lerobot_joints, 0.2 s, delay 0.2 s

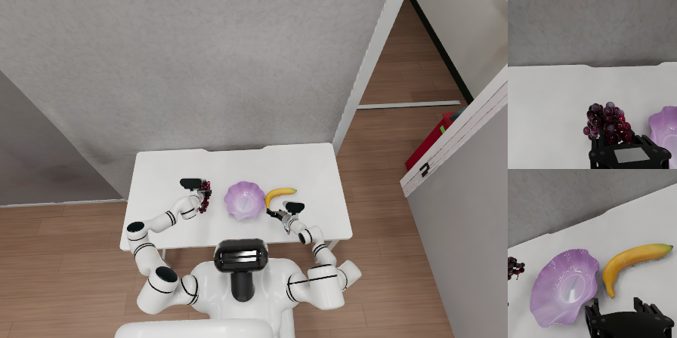R joints 12 107 -118 -76 37 27 25, 422 -140 84, 61 36 -70, 8 -91 -40, 63. L joints -46 -85 -36 -75 152 -43 -72, 515 216 147, 62 -4 -78, -1 -100 4, 41. Camera -126 -43 1468, 50 0 -87, -2 -100 -1
{"right_j1.pos": 11.9, "right_j2.pos": 107.5, "right_j3.pos": -117.8, "right_j4.pos": -76.2, "right_j5.pos": 36.7, "right_j6.pos": 26.7, "right_j7.pos": 24.7, "right_grip.pos": 100, "left_j1.pos": -46.5, "left_j2.pos": -84.7, "left_j3.pos": -35.9, "left_j4.pos": -74.7, "left_j5.pos": 151.6, "left_j6.pos": -43.1, "left_j7.pos": -71.8, "left_grip.pos": 66}

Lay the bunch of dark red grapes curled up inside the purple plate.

{"right_j1.pos": 11.9, "right_j2.pos": 107.5, "right_j3.pos": -117.8, "right_j4.pos": -76.2, "right_j5.pos": 36.7, "right_j6.pos": 26.7, "right_j7.pos": 24.7, "right_grip.pos": 100, "left_j1.pos": -53.3, "left_j2.pos": -78.6, "left_j3.pos": -35.2, "left_j4.pos": -82.4, "left_j5.pos": 141.9, "left_j6.pos": -44.9, "left_j7.pos": -63.6, "left_grip.pos": 0}
